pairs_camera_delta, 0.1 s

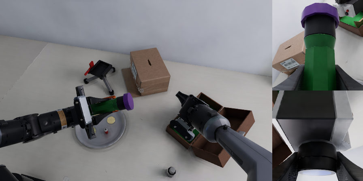R 221 68 651, 37 7 93, -69 -64 32, 46. L -97 52 593, 79 -20 58, 24 97 2, 36. Camera 688, 0 -60 -80

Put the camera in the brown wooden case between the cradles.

R: position x=+15 y=-12 z=-2 rotation rx=-1.9 ry=+3.2 rz=-1.7 grip=-46 | L: grip=-36
